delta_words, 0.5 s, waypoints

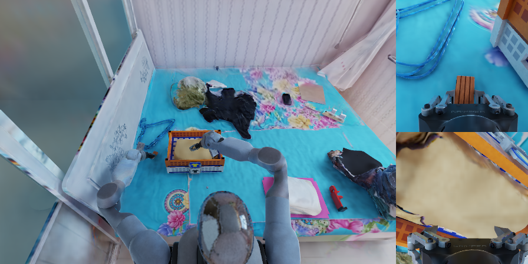R -22 1070 846, -38 77 51, -81 -1 -58, 103. L -344 1198 857, 20 78 60, 95 -1 -31, 36. Camera 1236, 0 74 67, 100 0 0

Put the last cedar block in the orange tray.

R right 113 up 33 near 53 cw 15 open 1 L right 38 up 133 near 2 tipaway 1 cw 10 close 36
